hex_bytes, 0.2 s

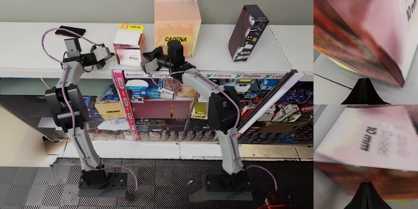R -55 583 659, -80 19 56, -16 -98 11, 0. L -224 594 673, 77 27 58, 37 55 -75, 0. Camera 643, 0 84 54, 100 0 0

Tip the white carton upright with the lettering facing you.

8288148277F07FB7FFFF182B82182E7F88077E2FFF
